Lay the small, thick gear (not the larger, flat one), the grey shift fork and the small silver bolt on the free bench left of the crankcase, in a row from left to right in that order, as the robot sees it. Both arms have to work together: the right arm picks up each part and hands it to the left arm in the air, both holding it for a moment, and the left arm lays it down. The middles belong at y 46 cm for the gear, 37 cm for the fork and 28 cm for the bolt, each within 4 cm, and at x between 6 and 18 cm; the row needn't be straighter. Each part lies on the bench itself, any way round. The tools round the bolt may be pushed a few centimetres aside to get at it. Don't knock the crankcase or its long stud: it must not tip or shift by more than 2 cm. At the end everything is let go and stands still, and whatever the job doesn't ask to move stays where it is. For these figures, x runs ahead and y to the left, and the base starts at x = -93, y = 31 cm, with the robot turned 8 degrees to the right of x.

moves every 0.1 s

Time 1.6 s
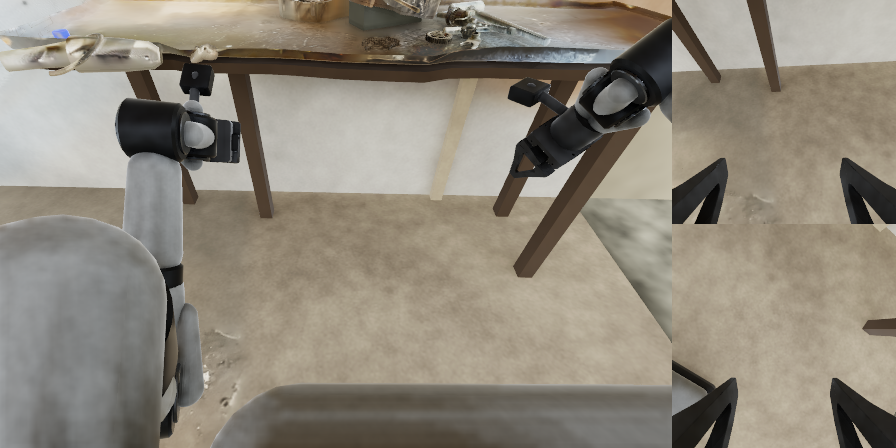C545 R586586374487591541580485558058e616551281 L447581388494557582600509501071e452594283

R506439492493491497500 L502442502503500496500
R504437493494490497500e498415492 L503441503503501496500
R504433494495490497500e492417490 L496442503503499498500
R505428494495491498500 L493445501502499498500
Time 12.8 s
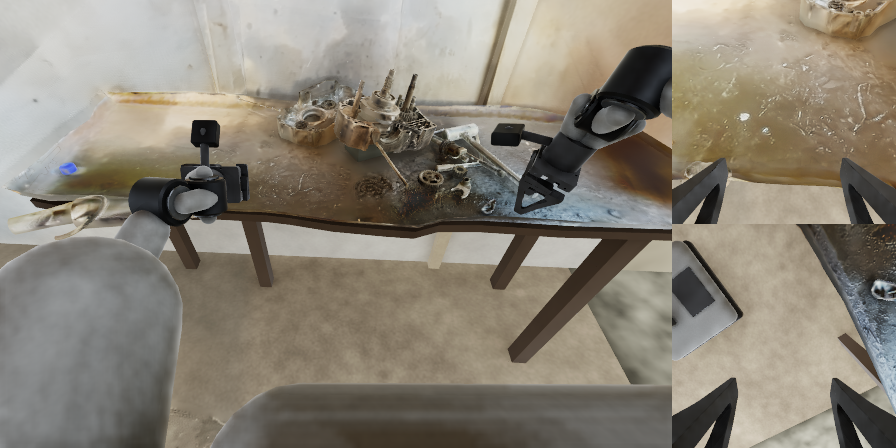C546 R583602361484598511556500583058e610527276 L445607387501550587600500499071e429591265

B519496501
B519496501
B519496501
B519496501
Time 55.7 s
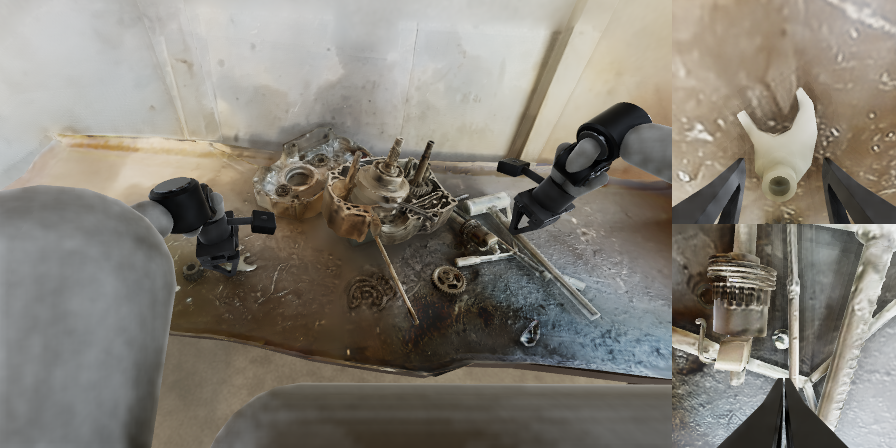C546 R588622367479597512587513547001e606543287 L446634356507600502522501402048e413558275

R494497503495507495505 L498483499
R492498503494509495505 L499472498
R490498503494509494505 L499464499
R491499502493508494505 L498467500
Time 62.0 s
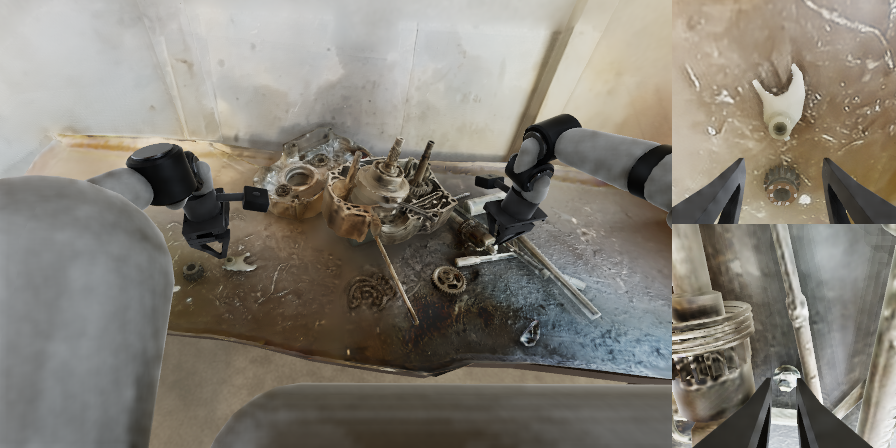C546 R584633369493600501595506529015e590544301 L445619356506600502522500403048e411550274

R502499500
R503499500
R502500499
R502499499
R502499499
R502499499
R501501499
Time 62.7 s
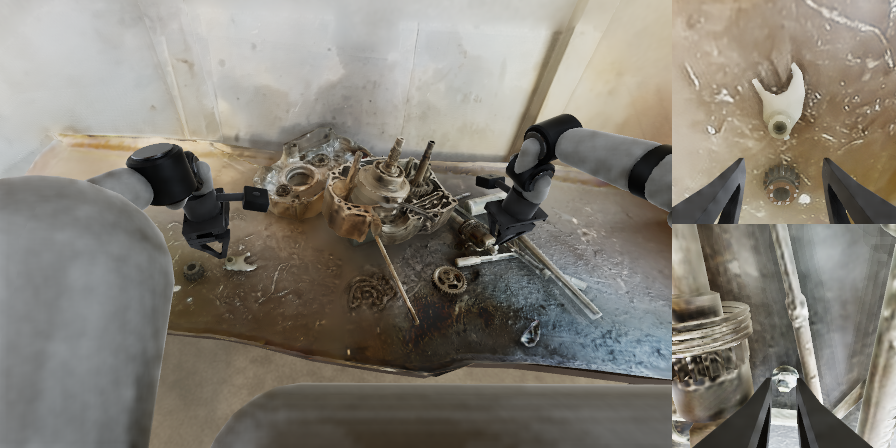C546 R584633369493600501596506529015e590544301 L445619356506600502522500403048e411550274

R501502499
R500503500
R500503499
R500504499
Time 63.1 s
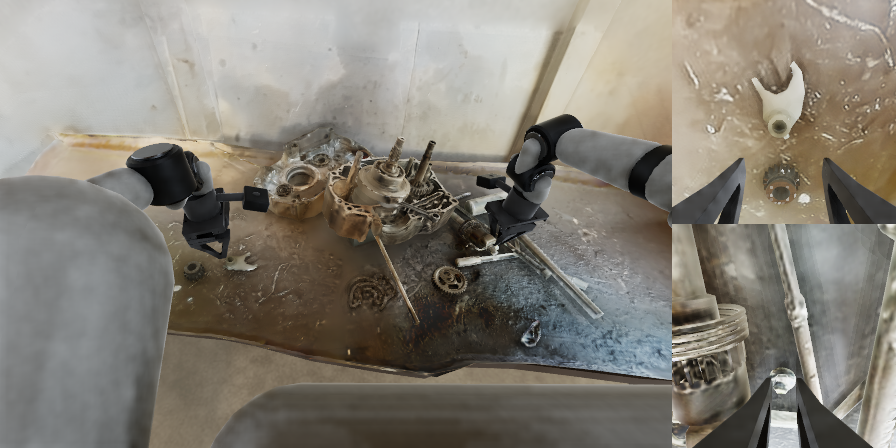C546 R585633370494600502596506529015e590544301 L445619356506600502522500403048e411550274

R500505498
R500505498
R499505497
R500505497
R499505497
R499505497
R499505497
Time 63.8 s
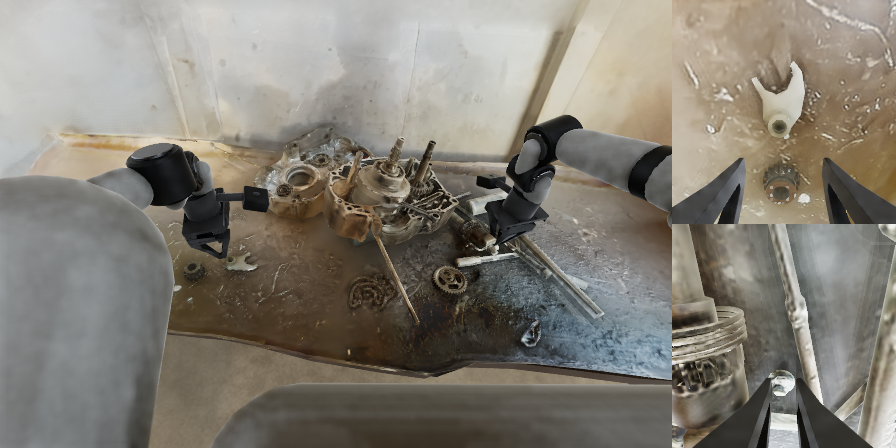C546 R585633370494600502596505529015e590544301 L445619356506600502522500403048e411550274

R499505497
R500503497
R500501498
R499498500
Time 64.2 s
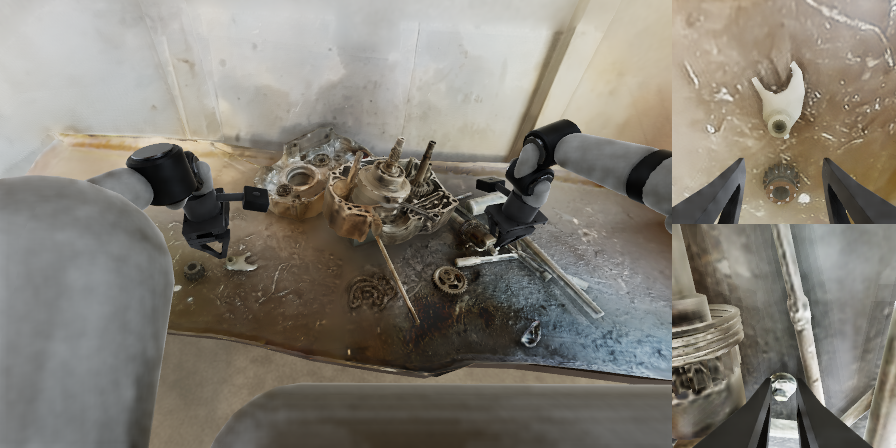C546 R585635369494600501596506529015e590545301 L445619356506600502522500403048e411550274

R499498500
R499498500
R499498500
R499498501
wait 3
R500499500500500500485
R500499500500500500485
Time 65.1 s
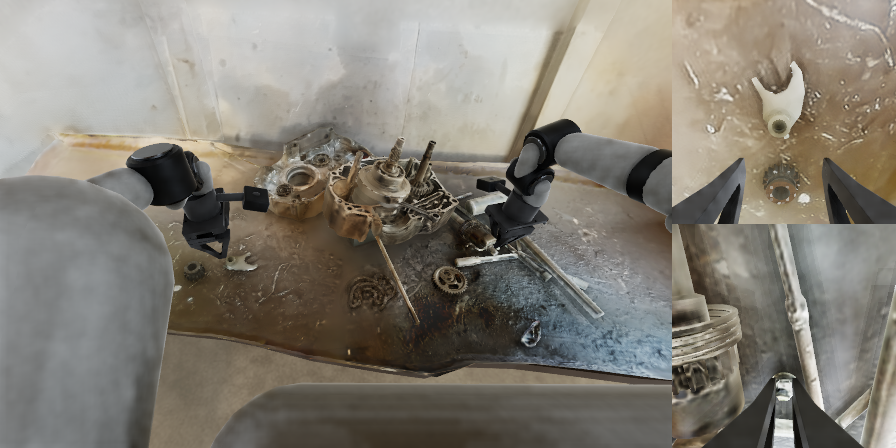C546 R585635369494600501596505529010e590545301 L445619356506600502522500403048e411550274

R499499500500500500491
R499499500500500500491
R499499500500500501491
hold
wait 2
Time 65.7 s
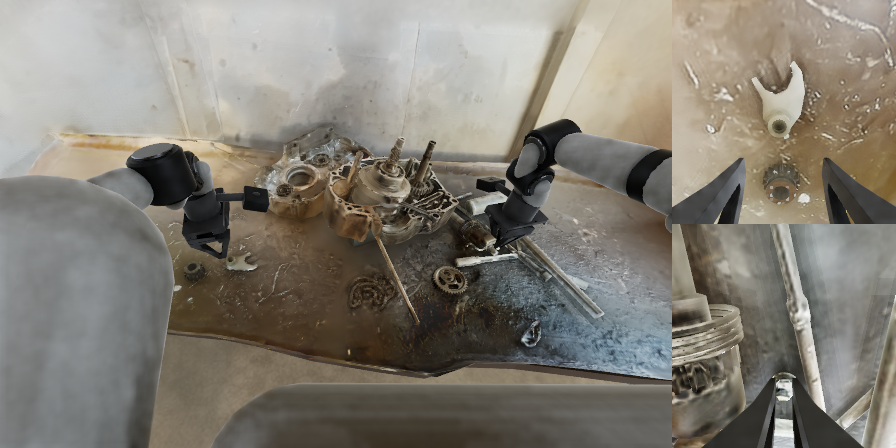C546 R585635369494600501596506529010e590545301 L445619356506600502522500403048e410550274

hold
hold
R500496500 L504496499502501497485
R500493500 L509494499503502495485
R501486500 L513492499505503492492
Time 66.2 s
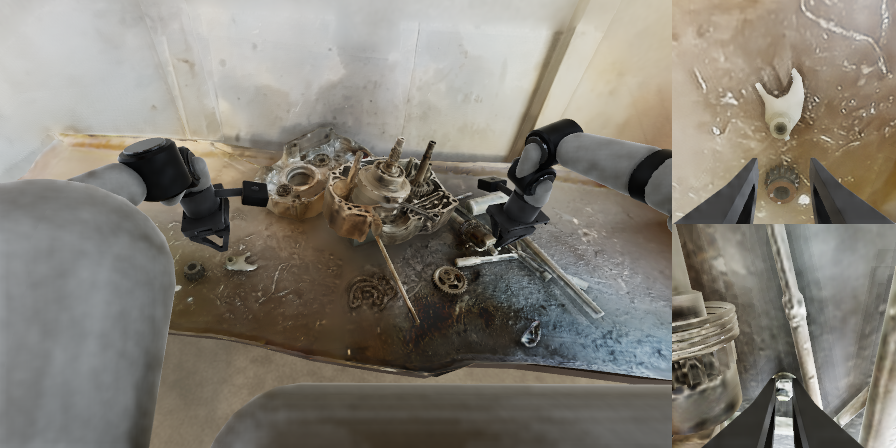C546 R585634369493600501596506529010e591544300 L447616356512599504522501402032e409549273

R500479500 L519493496505503489500
R501468501 L521490496507503487500
R504462500 L525490495507504486500
R504473501 L515495495504503491500
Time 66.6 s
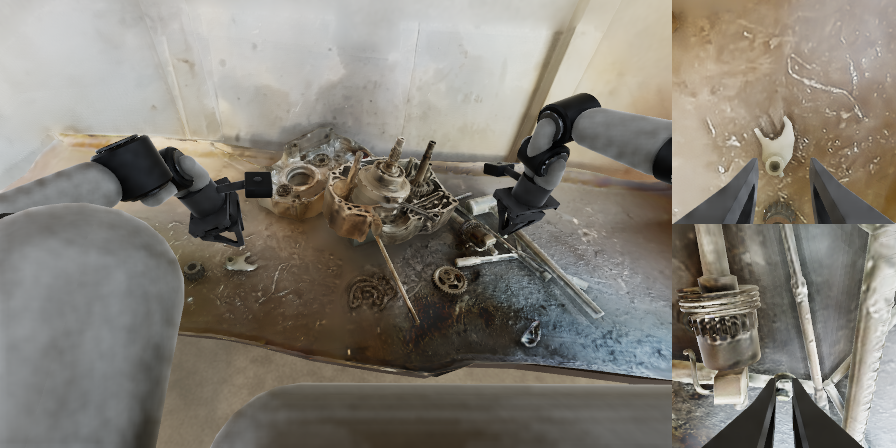C546 R585624369492600501595507529010e593540299 L455612355529595511519506402032e407548269

R501473500501500500491 L514496495504503491500e496488493
R496469496500499503491e503475495 L519491497507503489500e495484493
R498469498e501473496 L516490498506502491500
R495466502501499509491 L519490497506503489500
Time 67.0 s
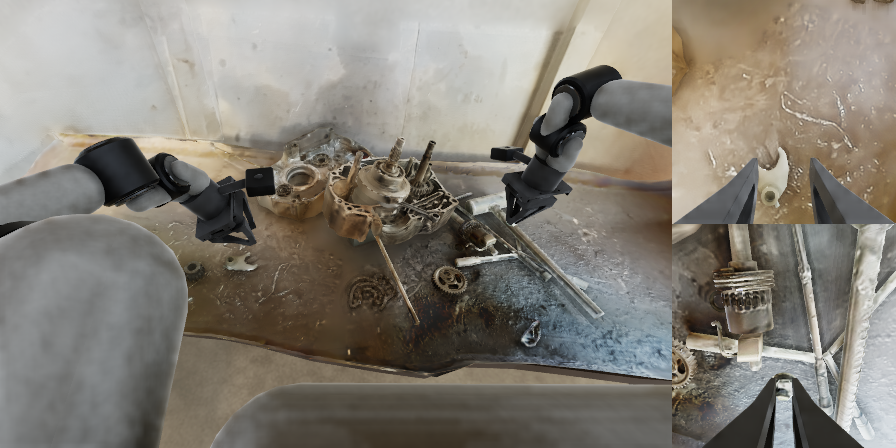C546 R584613367488599500595512530010e594531297 L463608354544588517517510402032e405543266

R489468498500498516491 L525488496508504485500
R490471494499497517491 L528485495509504483500
R488472494499497517491 L526487495508504483500
R486470495500497517491 L526487495508503484500
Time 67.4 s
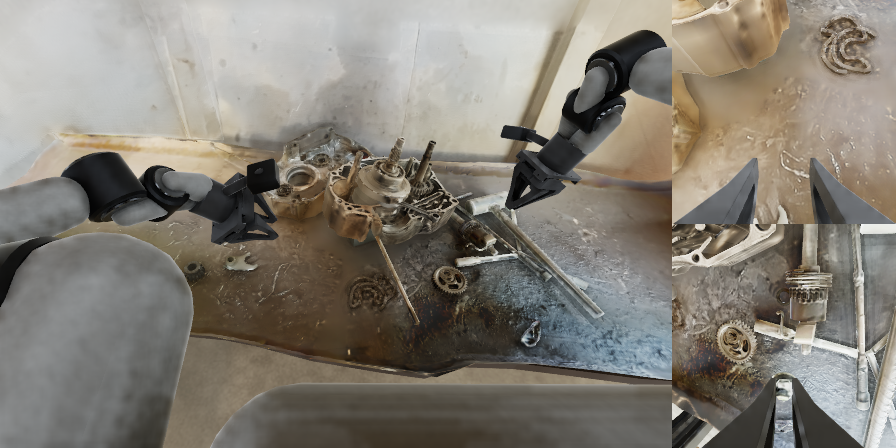C546 R578601365462593497587537532010e597525293 L474602352565572523514518403032e404540263

R485470495500496517491 L526486496508503484500
R486472494499497516491e502485493 L527484496508504483500
R485474493499497517491 L528484496508503482500
R481477494499497518491 L528485496508503482500e502512500
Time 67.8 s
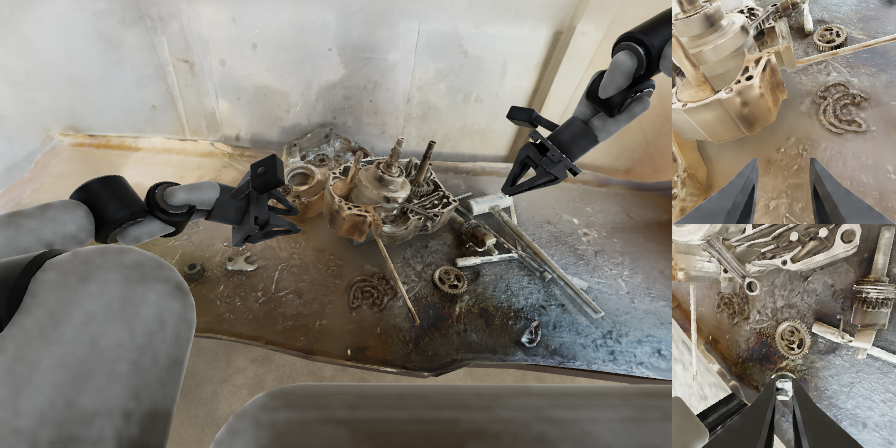C546 R571591362441580493574557535010e599521291 L485596350582552525514524404032e404543263

R479481494499497518491 L528485496508503482500e503517500
R473487494499497518491 L525482499509502484500
R469492493499497519491 L525479501510502483500
R468497491499497519491 L526484498509503483500
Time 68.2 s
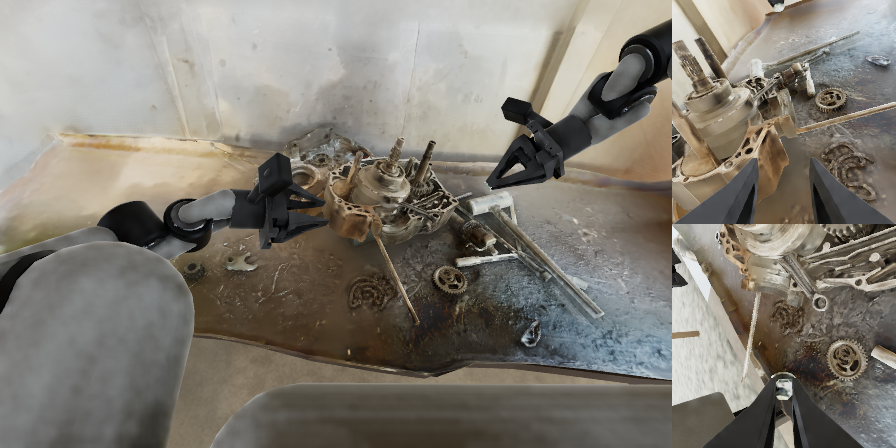C546 R561586360423563490556574537010e600522290 L496589348593528525516532407032e406553262

R469498492498497518491 L526486497508503483500
R469496492498497518491 L523486497508503484500
R467495493499497519491 L521489496506503486500
R466496492499496520491 L516493497504502490500
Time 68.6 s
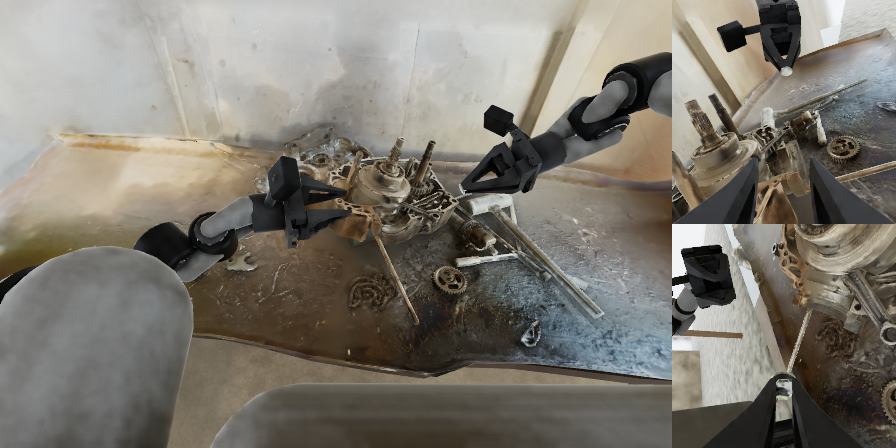C546 R549585357410541486533587537010e601528290 L504583348597506524520537409032e411567262

R468497492499496519491 L513493497504502492500
R466497492498496519491 L506497497502501496500
R465495492498497519491 L502501498e500497502
R465495492499497519491 L501502498
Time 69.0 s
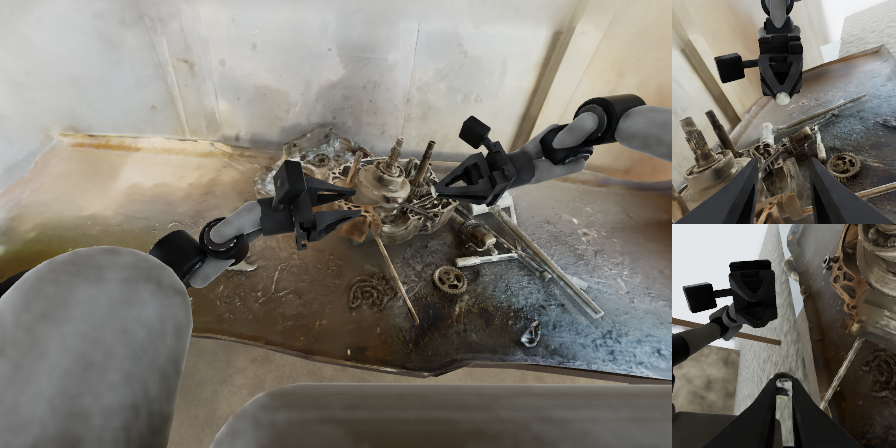C546 R536584355403516482508593536010e601535291 L507583346598500522520537409032e413570262

R466495491499496519491
R464496491499497516491e496526504 L499498501
R463496491499498513491e496525503 L499499501
R473498493499498508491
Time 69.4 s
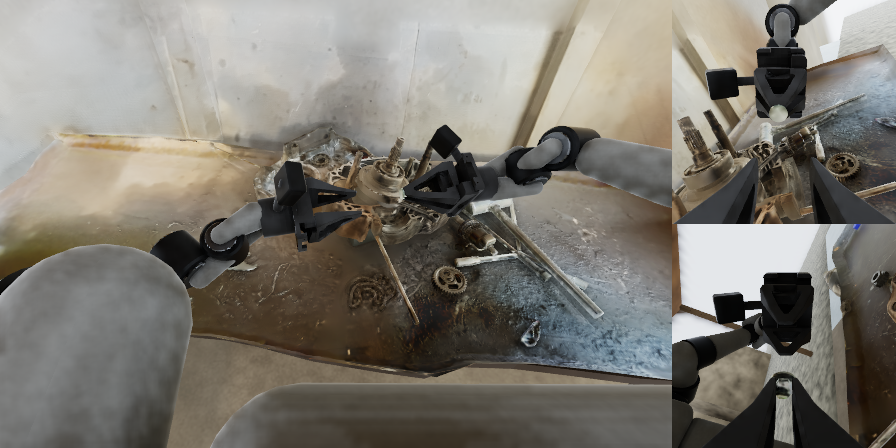C546 R523583351403496478488593535010e600544292 L507583346598500522520537409032e412570262

R479500495499499503491
R480498496
R480496496
R482498495
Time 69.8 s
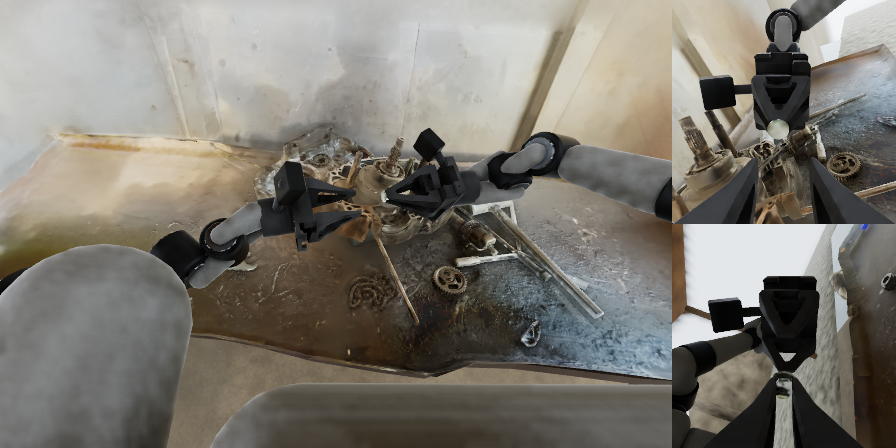C546 R517582350403494478487593535010e599546293 L507583347597500522521537410032e412570263

R486499496
R489499497 Le498493503
R490500497 Le498493503
R489499497
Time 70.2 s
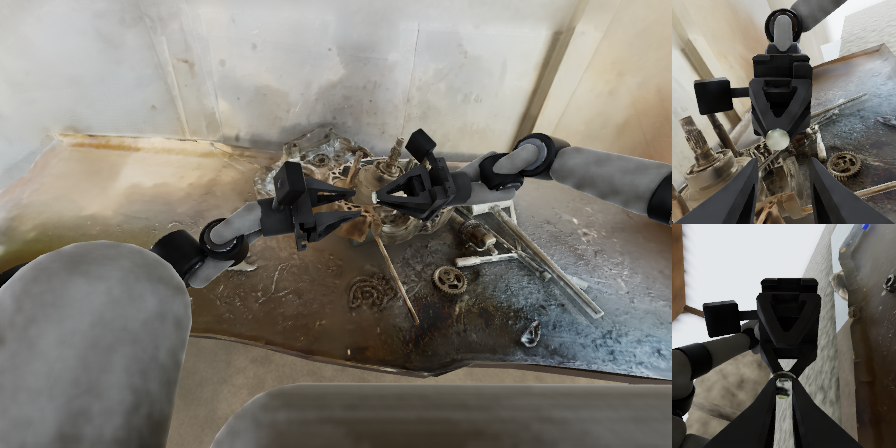C546 R513582349403494478487593535010e598546293 L507583347597500522521538410032e412569263

R489499496
R490499496
R491500497
R494500498
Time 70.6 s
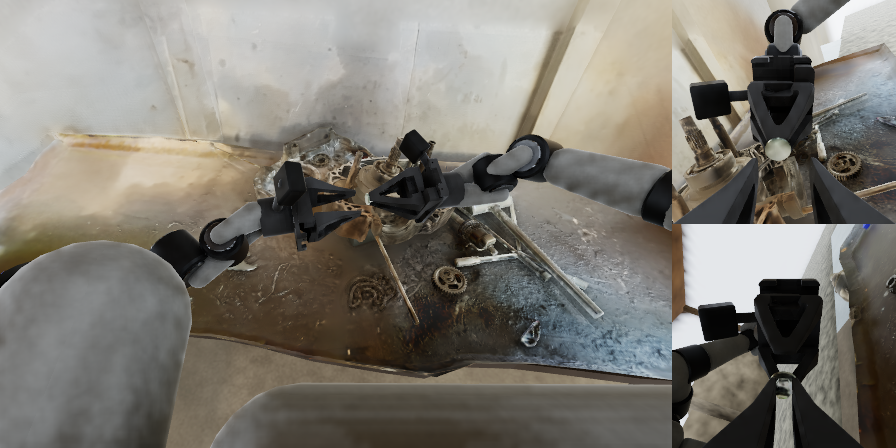C546 R511582349403494478487593535010e598547294 L507583347597500522521538410032e412569263

R496499498
R497499499
R497499499
R497499499
R497499499
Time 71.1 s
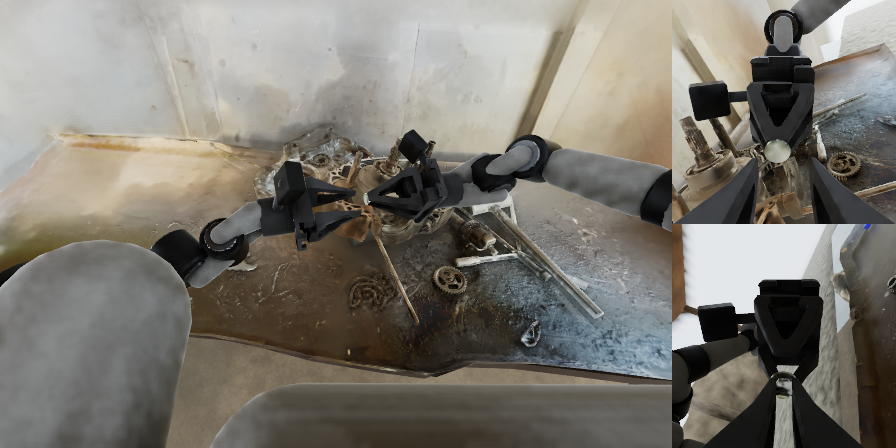C546 R510582349403494478487593535010e598547294 L507583347597500522520538410032e412568263

R498499499
hold
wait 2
R497499498500500500507
R495500497
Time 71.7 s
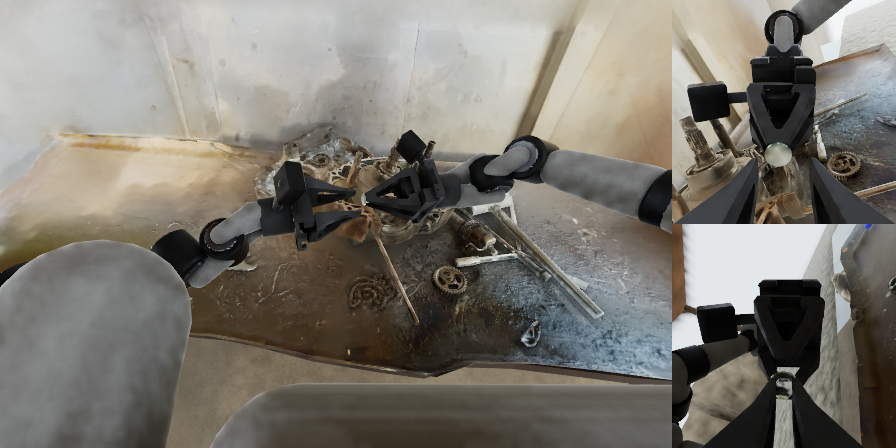C546 R509582348403494478486593535010e598547294 L507583347597500522521538410032e412568263

R495500496
R495500497
R496499498
R497500499
